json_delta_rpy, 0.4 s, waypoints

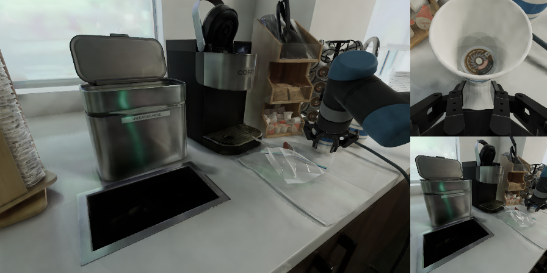R 520 -157 37, 23 -48 -85, -90 -43 0, 36. Camera 261 453 307, 76 -50 -41, -54 -84 2

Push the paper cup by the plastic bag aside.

{"arm": {"position": {"x": 0.0, "y": -16.3, "z": 0.0}, "rotation": {"roll": 0.0, "pitch": -0.2, "yaw": 0.1}}}
